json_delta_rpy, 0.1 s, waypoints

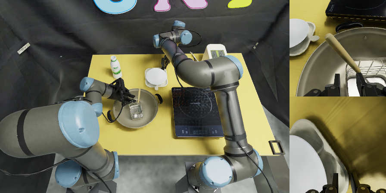R 723 -144 24, -38 28 -88, 70 -54 -47, 22. L 422 60 99, 15 -69 -70, -98 -21 0, 28. Camera -118 -33 999, 53 2 -85, 0 -100 -2

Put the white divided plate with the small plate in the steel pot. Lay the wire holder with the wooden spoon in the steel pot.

{"right": {"position": {"x": -0.6, "y": 1.4, "z": -1.6}, "rotation": {"roll": 0.3, "pitch": -0.4, "yaw": 0.2}}, "left": {"position": {"x": 0.2, "y": -0.1, "z": -0.2}, "rotation": {"roll": 0.0, "pitch": 0.0, "yaw": -0.1}}}
